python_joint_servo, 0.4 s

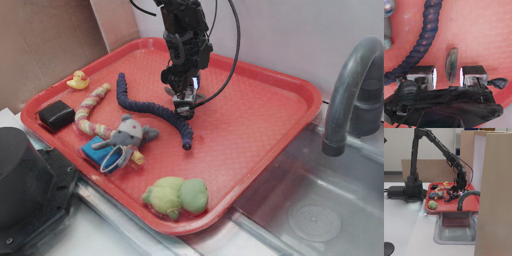R joints -10 10 34 3 44 39, 269 -41 22, -1 -1 -100, 78 62 -1, 31. Camera 16 -388 323, 44 62 -65, 71 -68 -18
arm.servo_j([-0.177, 0.181, 0.600, 0.049, 0.768, 0.680])
arm.gripper.move(0.031)

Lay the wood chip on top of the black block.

arm.servo_j([-0.159, 0.171, 0.624, 0.049, 0.754, 0.693])
arm.gripper.move(0.000)
